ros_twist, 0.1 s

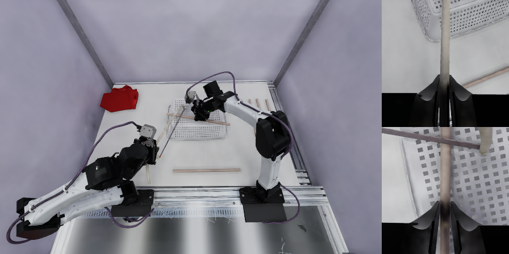R 382 -7 124, 16 69 -71, 97 -22 0, 14. L 166 168 223, 80 -33 -50, -36 -93 4, 10. Camera -114 14 860, 51 1 -86, -1 -100 -2

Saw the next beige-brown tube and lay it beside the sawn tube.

right_twist: {linear: {x: 0.000, y: 0.000, z: 0.000}, angular: {x: 0.00, y: 0.00, z: 0.00}}
right_gripper: {position: 0.000}
left_twist: {linear: {x: 0.120, y: -0.099, z: 0.017}, angular: {x: -0.05, y: -0.07, z: 0.21}}
left_gripper: {position: 0.000}
